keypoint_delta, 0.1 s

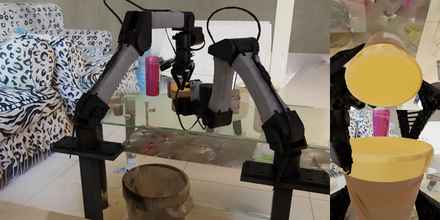R 76 365 1200, -40 2 91, 91 0 40, 83. L 73 302 1216, 3 100 1, 27 -2 96, 89. Camera 412, 0 32 95, 100 0 0

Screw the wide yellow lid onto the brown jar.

R502507497538506517463506484 L496529505484506437483491524
